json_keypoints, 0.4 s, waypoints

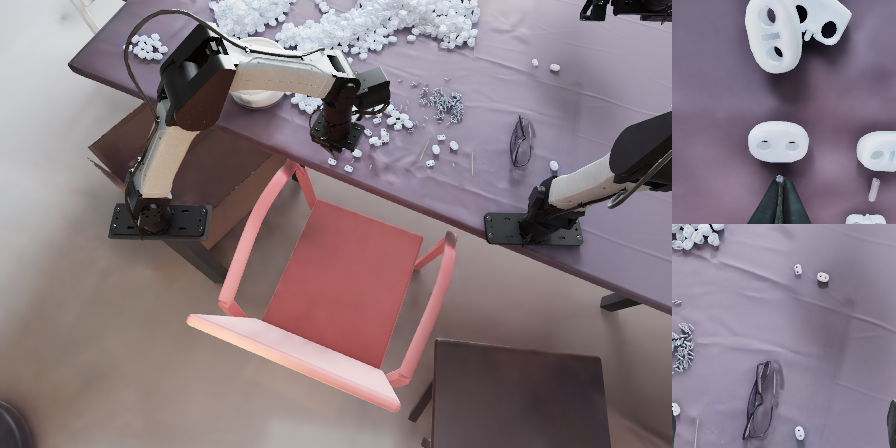R 272 -443 318, 50 -1 -87, 0 -100 1, 98. L 178 22 15, -1 1 -100, -39 -92 -1, 1. Camera -316 11 812, 37 1 -93, 3 -100 0
{"right": {"points": [212.7, -441.2, 422.1, 272.3, -383.5, 317.2, 272.2, -501.6, 318.7]}, "left": {"points": [178.8, 21.2, 134.7, 173.8, 12.7, 14.6, 182.1, 32.2, 14.7]}}

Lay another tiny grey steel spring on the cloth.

{"right": {"points": [211.0, -412.6, 411.3, 267.5, -386.7, 304.9, 266.3, -443.1, 305.5]}, "left": {"points": [178.7, 21.3, 134.7, 169.7, 3.1, 14.6, 186.2, 41.9, 14.9]}}
